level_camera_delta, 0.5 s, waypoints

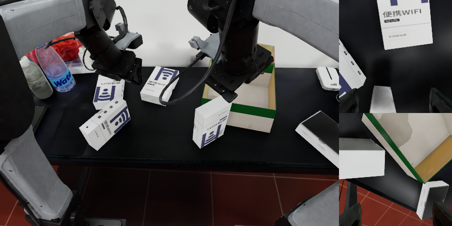R 138 346 345, 24 94 24, 74 -34 58, 70. L -129 423 463, 27 94 22, 88 -14 -45, 70. Camera 555, -3 78 62, 100 3 0

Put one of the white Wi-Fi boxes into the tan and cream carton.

R414523465481419460501 L424496399546520489501
